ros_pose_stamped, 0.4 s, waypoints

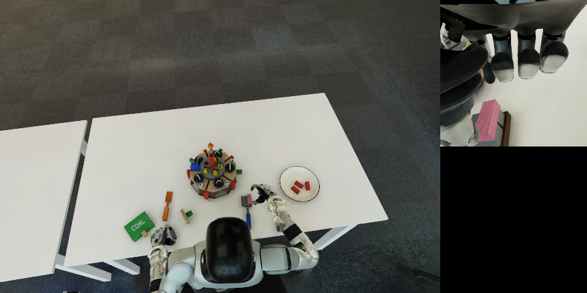R 301 -128 63, 0 51 -86, -100 1 0, 51, tips -16 -65 138, -16 -130 135, 2 -82 86, 16 -84 82, 28 -86 76. L 158 231 9, 27 -57 -78, 89 45 -1, 38, tips 14 72 137, 12 123 135, 17 82 84, 30 83 78, 44 87 71. Camera -136 10 1121, 56 0 -83, -2 -100 -2
right_pose: {position: {x: 0.3006, y: -0.1278, z: 0.0632}, orientation: {x: -0.677, y: 0.687, z: 0.186, w: 0.186}}
right_gripper: {position: 0.0508}
right_thumb: {thumb_x: -0.0156, thumb_y: -0.0651, thumb_z: 0.1381}
right_index: {index_x: -0.0165, index_y: -0.1297, index_z: 0.1353}
right_middle: {middle_x: 0.0016, middle_y: -0.0824, middle_z: 0.0858}
right_ring: {ring_x: 0.0156, ring_y: -0.0840, ring_z: 0.0817}
right_little: {little_x: 0.0283, little_y: -0.0864, little_z: 0.0758}
left_pose: {position: {x: 0.1577, y: 0.2308, z: 0.0092}, orientation: {x: 0.494, y: 0.802, z: -0.181, w: 0.282}}
left_gripper: {position: 0.0382}
left_thumb: {thumb_x: 0.0143, thumb_y: 0.0717, thumb_z: 0.1370}
left_index: {index_x: 0.0118, index_y: 0.1232, index_z: 0.1350}
left_middle: {middle_x: 0.0170, middle_y: 0.0817, middle_z: 0.0844}
left_ring: {ring_x: 0.0302, ring_y: 0.0833, ring_z: 0.0782}
left_little: {little_x: 0.0438, little_y: 0.0868, little_z: 0.0711}

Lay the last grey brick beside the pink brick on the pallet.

right_pose: {position: {x: 0.3006, y: -0.1278, z: 0.0632}, orientation: {x: -0.677, y: 0.687, z: 0.185, w: 0.186}}
right_gripper: {position: 0.0544}
right_thumb: {thumb_x: -0.0154, thumb_y: -0.0656, thumb_z: 0.1381}
right_index: {index_x: -0.0164, index_y: -0.1292, index_z: 0.1353}
right_middle: {middle_x: 0.0016, middle_y: -0.0824, middle_z: 0.0859}
right_ring: {ring_x: 0.0156, ring_y: -0.0840, ring_z: 0.0816}
left_pose: {position: {x: 0.1585, y: 0.2312, z: 0.0091}, orientation: {x: 0.493, y: 0.804, z: -0.177, w: 0.282}}
left_gripper: {position: 0.0000}
left_ring: {ring_x: 0.0301, ring_y: 0.0833, ring_z: 0.0782}
